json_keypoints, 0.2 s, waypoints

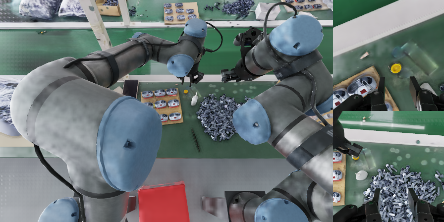R 450 -232 252, 37 4 -93, 9 -100 0, 40. L 560 -89 79, 1 0 -100, -34 -94 0, 35. Camera 72 2 759, 44 1 -90, 0 -100 -1
{"right": {"points": [406.5, -236.6, 363.8, 447.8, -202.2, 252.4, 453.1, -262.2, 252.1]}, "left": {"points": [558.8, -88.4, 198.8, 550.1, -114.5, 78.7, 569.0, -62.6, 78.8]}}

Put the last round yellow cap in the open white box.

{"right": {"points": [406.6, -236.6, 363.9, 447.9, -202.4, 252.4, 453.1, -262.0, 252.2]}, "left": {"points": [557.3, -89.1, 194.4, 548.4, -115.5, 74.4, 567.4, -63.1, 74.4]}}
